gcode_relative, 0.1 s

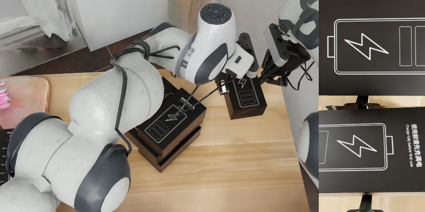R 625 -297 150, -7 46 -88, 99 13 -1, 0. L 603 -175 158, 4 -17 -98, -99 -13 -2, 0. Camera 6 18 1166, 47 -1 -88, -2 -100 0

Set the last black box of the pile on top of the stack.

T1 G91 G1 X-2.2 Y3.3 Z9.7 A0.0 B-0.1 C-0.8 S0.0
T2 G91 G1 X-1.0 Y4.2 Z9.5 A-0.1 B0.2 C-0.8 S0.4
